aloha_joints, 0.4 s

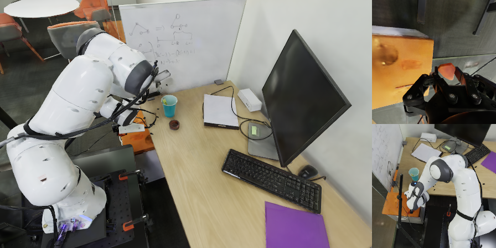R joints 25 49 31 -136 -7 172 -43, 141 432 -59, -35 14 -93, -93 -15 33, 49. Camera 265 -341 821, 24 62 -74, 95 -31 4
[0.437, 0.847, 0.538, -2.367, -0.125, 2.995, -0.749, 0.56]

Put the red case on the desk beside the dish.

[0.124, 0.574, 0.722, -2.502, -0.119, 2.778, -0.889, 0.11]
